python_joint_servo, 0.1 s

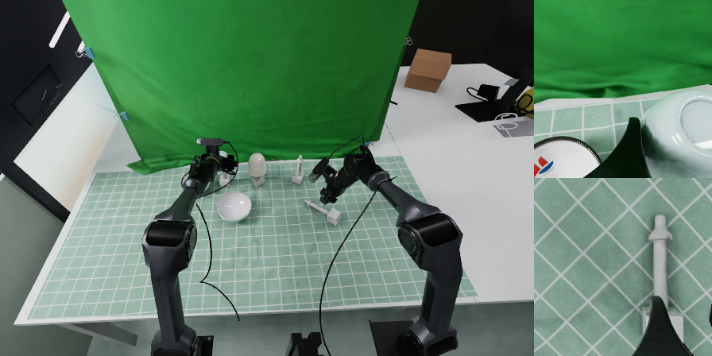R joints 16 117 -97 10 61 -38, 438 -135 107, 18 20 -96, 76 -65 0, 35. L joints -6 120 -96 -1 16 0, 595 238 145, 78 -8 -62, -10 -100 0, 65. Camera -84 70 855, 64 0 -77, -3 -100 -2
right.servo_j([0.279, 2.042, -1.691, 0.166, 1.068, -0.665])
right.gripper.move(0.035)
left.servo_j([-0.098, 2.098, -1.673, -0.019, 0.285, 0.004])
left.gripper.move(0.065)

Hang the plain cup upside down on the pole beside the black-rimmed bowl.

right.gripper.move(0.034)
left.servo_j([-0.096, 2.107, -1.642, -0.028, 0.247, 0.015])
left.gripper.move(0.060)
